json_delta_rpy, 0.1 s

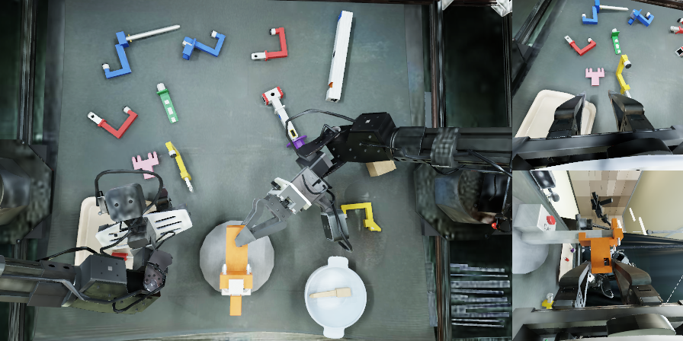R -74 -6 174, -70 71 1, 0 -1 100, 36. L -3 172 51, 68 17 -71, 25 -97 0, 44. Camera -3 -2 699, 7 -5 -100, 0 -100 5

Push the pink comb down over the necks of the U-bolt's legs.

{"right": {"position": {"x": 0.0, "y": 0.5, "z": 0.0}, "rotation": {"roll": 0.0, "pitch": 0.0, "yaw": -0.3}, "grip": 0.00}, "left": {"position": {"x": 3.7, "y": 1.0, "z": -5.0}, "rotation": {"roll": 0.0, "pitch": 0.2, "yaw": -0.4}, "grip": 0.65}}
